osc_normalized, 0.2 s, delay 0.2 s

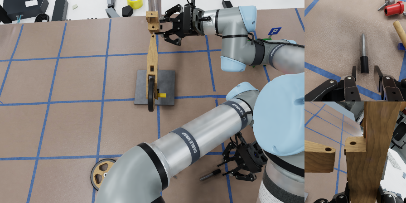R 738 -16 223, 30 89 -35, 84 -7 54, 38. L 251 -230 30, -25 60 -76, 92 38 0, 30. Camera 179 -17 801, 41 4 -91, -2 -100 -6

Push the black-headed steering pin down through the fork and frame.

[0.000, 0.000, 0.000, 0.000, 0.000, 0.000, 1.00, -0.007, 0.014, -0.014, 0.000, 0.000, 0.000, 0.33]
